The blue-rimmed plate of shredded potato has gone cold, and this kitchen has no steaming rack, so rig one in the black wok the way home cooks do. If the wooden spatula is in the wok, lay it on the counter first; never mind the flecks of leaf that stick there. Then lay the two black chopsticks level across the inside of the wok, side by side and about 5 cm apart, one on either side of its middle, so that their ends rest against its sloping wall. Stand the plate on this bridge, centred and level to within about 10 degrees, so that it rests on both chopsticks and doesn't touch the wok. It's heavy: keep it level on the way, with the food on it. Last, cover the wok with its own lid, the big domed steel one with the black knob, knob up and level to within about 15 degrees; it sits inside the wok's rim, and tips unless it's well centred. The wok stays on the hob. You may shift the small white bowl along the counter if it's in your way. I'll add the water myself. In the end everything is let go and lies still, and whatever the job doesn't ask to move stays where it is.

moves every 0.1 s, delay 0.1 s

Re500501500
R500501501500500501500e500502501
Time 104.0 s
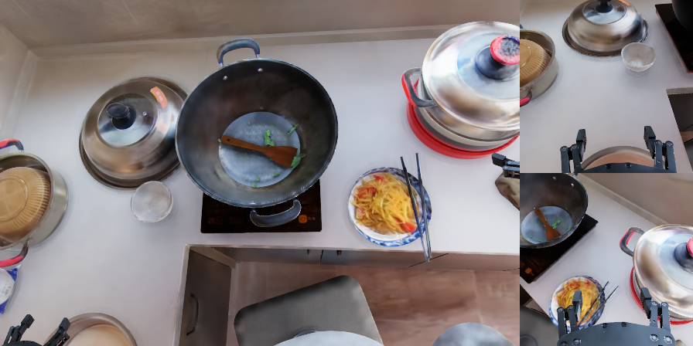C569 R577634305447557563575497566071e614645201 L376670241505557582600499495071e423656132

R499502503500500503500e499505502
R498504505500500504500e499507503
R498505506500500506500e498510505
R497506507500500507500e498512506
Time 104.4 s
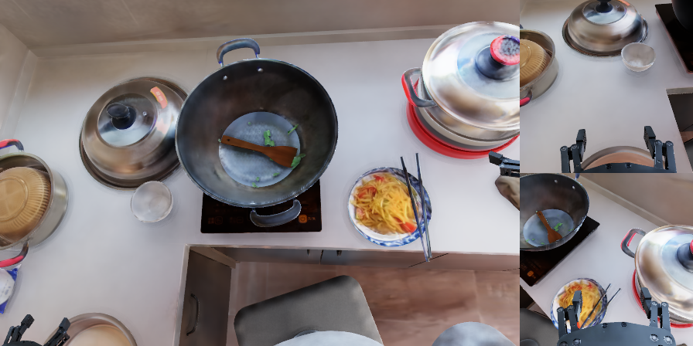C569 R576636307444555562575501566071e614647202 L376670241505557582600499495071e423656132

R496507509500500508500e497514507
R494508510500499509500e497516509
R492509511499499510500e496517511
R489509513499499511500e496518513
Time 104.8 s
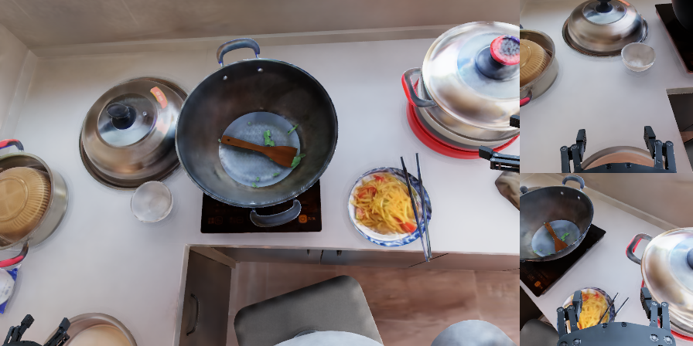C569 R573639311437548561573511567071e613653206 L376670241505557582600499495071e423656132

R486510515499498511500e495520514
R483511515499497511500e494520516
R479510516499497512500e493521518
R476510517498496512500e492521520
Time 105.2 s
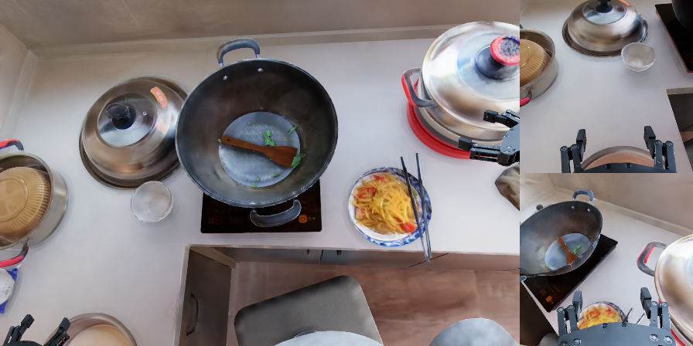C569 R566644317428539558568524569071e610661212 L376670241505557582600499495071e423656132

R472510518498495512500e491521523
R467509518498494512500e490520525
R462508518498493511500e489519527
R458508518497493511500e489518529
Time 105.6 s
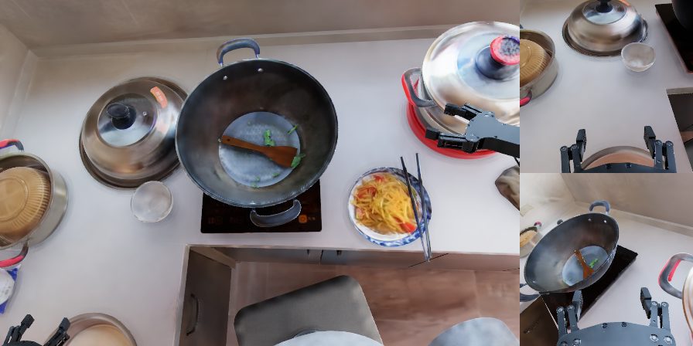C569 R553648324418528550558537573071e607669222 L376670241505557582600499495071e423656132

R453506516497492510500e488516530
R450505514497491508500e487514532
R446502512498490507500e486512535
R443501509498489506500e485509536
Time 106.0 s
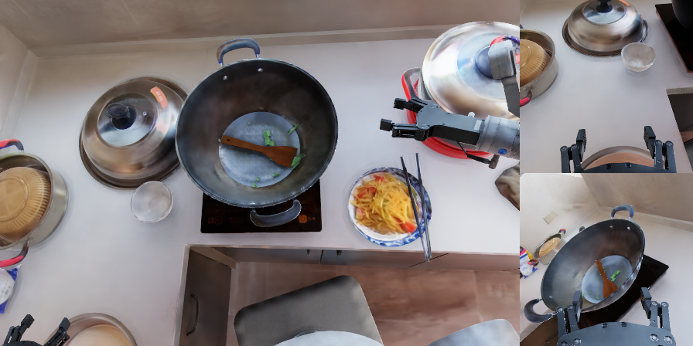C569 R532651330410520538543546577071e602674235 L376670241505557582600499495071e423656132

R440501506497488505500e485506537
R439500503497488503500e485503537
R438500499498488501500e485500537
R438501496499488499500e484497537
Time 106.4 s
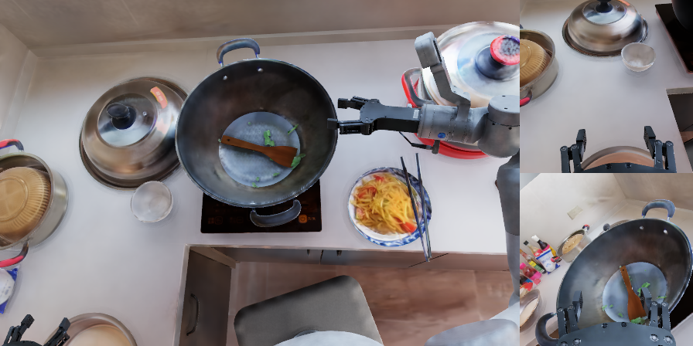C569 R508652331404518522528551581071e596675249 L376670241505557582600499495071e423656132

R439502493499488497500e484494537
R442503490500488496500e484491537
R445505488501489494500e485488535
R448508487501489493500e485485535
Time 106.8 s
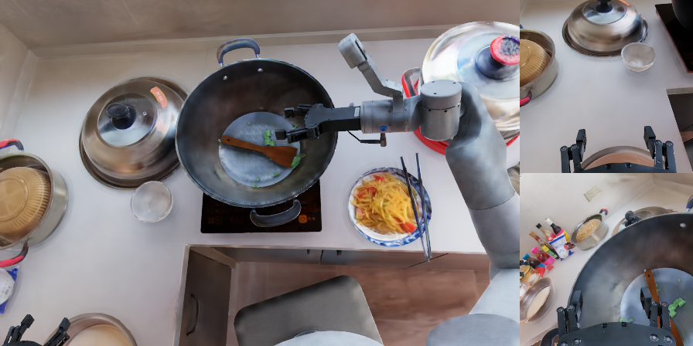C569 R484655327403525506518551584071e590672264 L376670241505557582600499495071e423656132

R452510485501490491500e485483534
R457513486502491490500e486480532
R463515487504492489500e487478530
R469519490504493487500e487476528
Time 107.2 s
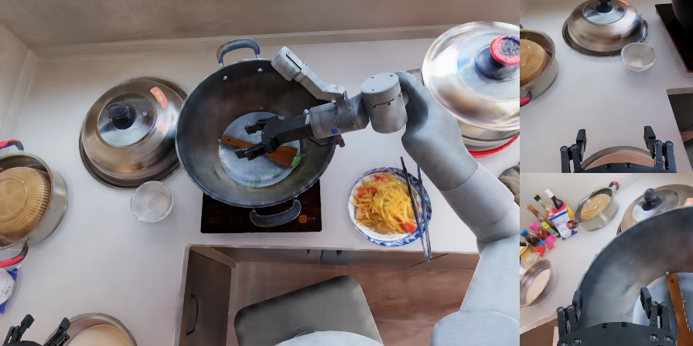C569 R465662321409541494514545588071e584663277 L376670241505557582600499495071e423656132

R474520491504494487500e488475526
R480522494505495486500e489474523
R486524497506496486500e490473521
R492523501506497486500e491473518
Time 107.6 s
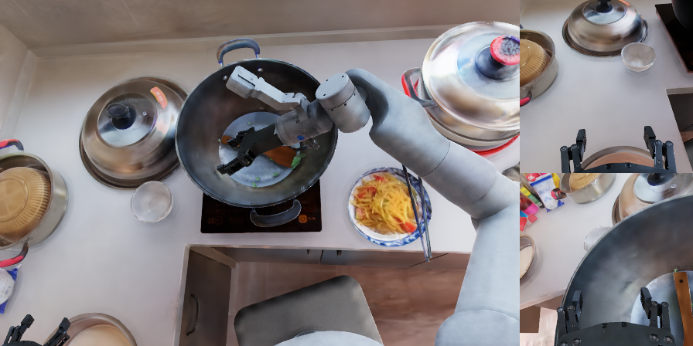C569 R458671318418556491516538591071e580655285 L376670241505557582600499495071e423656132

R497523505507498486500e492473516
R501522509507499486500e493473514
R505521512507500487500e494473512
R509519514507501487500e495474510
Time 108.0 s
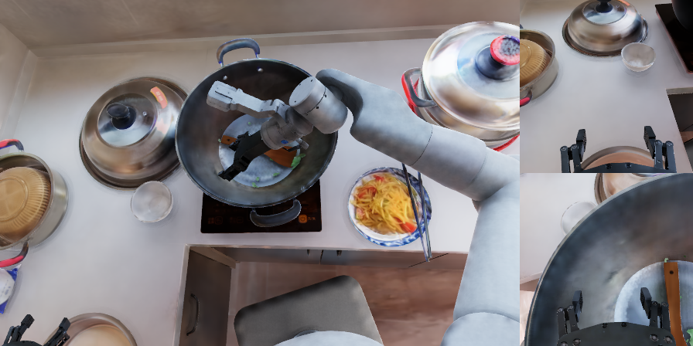C569 R459681321431572496521525594071e577644291 L376670241505557582600499495071e423656132

R512517516507501488500e496475508
R513515517507502489500e496477507
R514512518506502490500e496479505
R515510517506502490500e497480504
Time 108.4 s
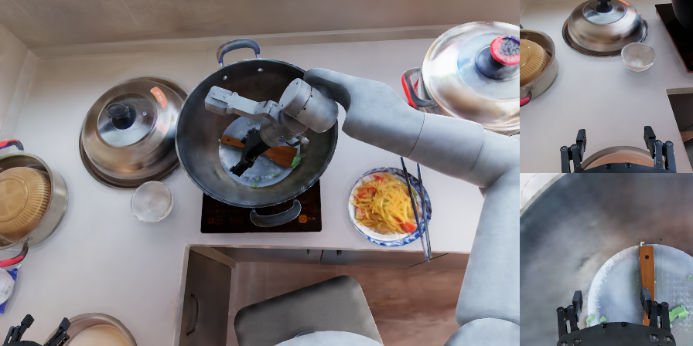C569 R464688328443582505526513596071e576635294 L376670241505557582600499495071e423656132

R515508517506502491500e497482503
R513506515505502493500e498485502
R512504514504502494500e498488502
R510502511503501495500e499490501
